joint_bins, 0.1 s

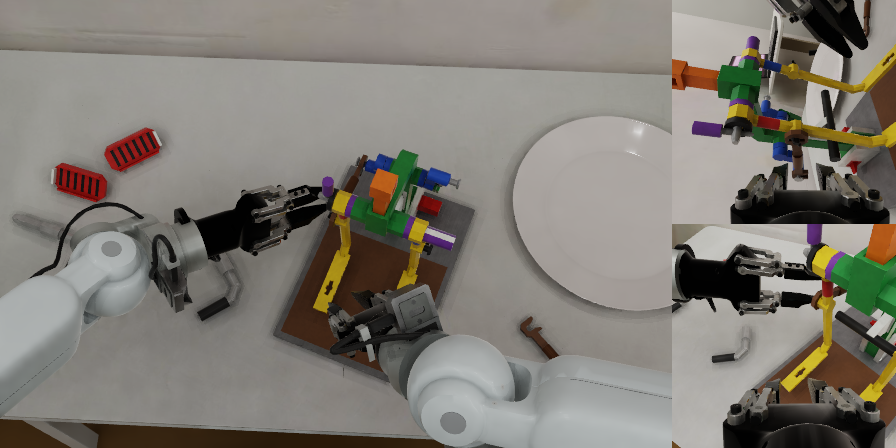R joints -1 45 -64 118 99 -20 49, 444 16 141, 51 39 -77, 53 -84 -8, 33. L joints 24 -45 35 -76 37 -27 -11, 575 53 157, 49 -85 -19, -24 8 -97, 34. Camera 113 -1 1092, 42 3 -91, 8 -100 0

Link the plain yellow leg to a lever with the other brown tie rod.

128 128 128 128 128 128 128 99 128 129 128 127 128 128 128 99
